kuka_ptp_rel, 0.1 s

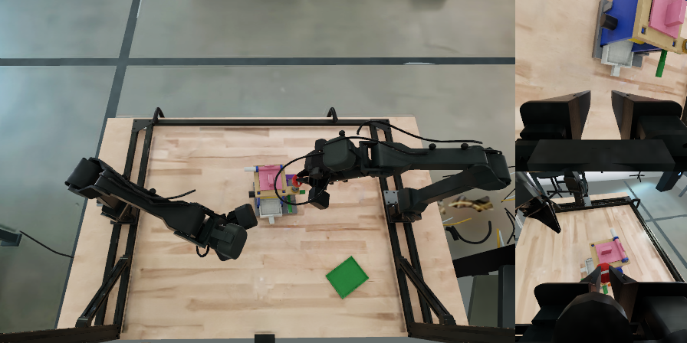R joints -5 72 61 -34 4 4, 45 -101 231, 14 70 -70, 98 -19 0, 11. L joints -22 100 80 -54 -28 55, -66 82 162, 35 -42 -84, 20 -84 50, 22. Camera -302 28 1027, 42 -1 -91, 0 -100 1

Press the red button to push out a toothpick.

R: PTP_REL {A1 0.01, A2 -0.02, A3 -0.71, A4 0.71, A5 0.02, A6 0.01}
R: GRIP(10.4)
L: GRIP(23.3)
